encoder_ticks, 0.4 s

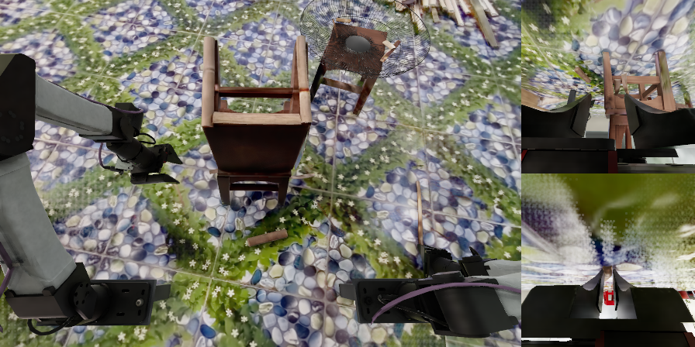R joints -80 179 77 16 -18 106, 136 -613 11, 32 -3 -95, 10 99 1, 15. L joints 2 132 64 -23 14 -87, 337 244 242, -2 -25 -97, 100 -1 -2, 61. Camera 45 -2 899, 40 -2 -92, 0 -100 2
1133,4085,2927,2234,1841,3256,15,2070,3552,2774,1782,2208,1055,61

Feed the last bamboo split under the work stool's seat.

1136,4091,2926,2240,1852,3258,0,1984,3714,2868,1941,2176,807,48
